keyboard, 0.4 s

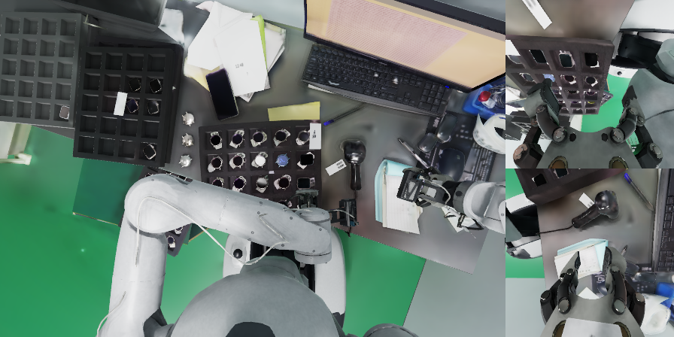R 281 845 -40, -55 82 17, 30 0 95, 42. L 25 865 -131, 0 100 5, 6 5 -100, 112. Camera 991, -15 99 -1, 99 15 0

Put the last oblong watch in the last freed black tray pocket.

L> r7 w2 z8
